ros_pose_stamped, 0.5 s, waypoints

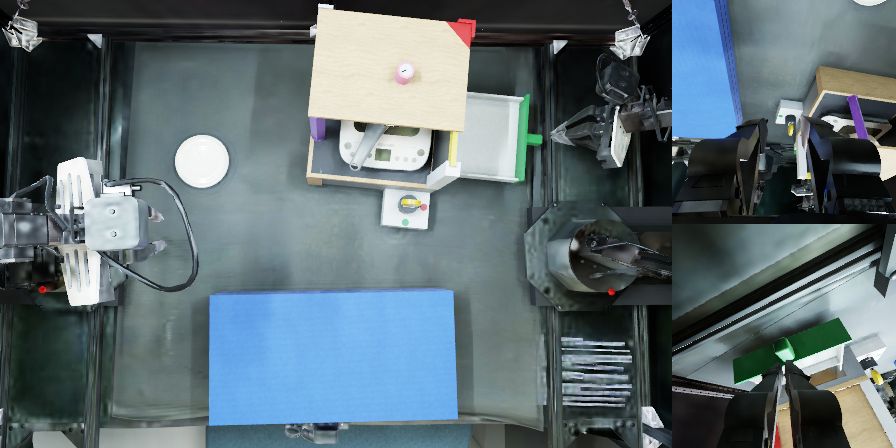R 216 -412 81, 5 64 -77, -89 38 25, 0. L 28 216 295, 6 -50 -87, 99 12 0, 25. Camera -4 5 848, 8 -2 -100, 0 -100 2
right_pose: {position: {x: 0.2161, y: -0.4120, z: 0.0815}, orientation: {x: -0.483, y: 0.807, z: 0.277, w: 0.199}}
right_gripper: {position: 0.0000}
left_pose: {position: {x: 0.0284, y: 0.2158, z: 0.2949}, orientation: {x: 0.641, y: 0.722, z: -0.170, w: 0.194}}
left_gripper: {position: 0.0251}

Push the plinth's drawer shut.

right_pose: {position: {x: 0.2144, y: -0.4200, z: 0.0567}, orientation: {x: -0.472, y: 0.818, z: 0.267, w: 0.191}}
left_pose: {position: {x: 0.0284, y: 0.2158, z: 0.2949}, orientation: {x: 0.641, y: 0.723, z: -0.170, w: 0.194}}
left_gripper: {position: 0.0262}
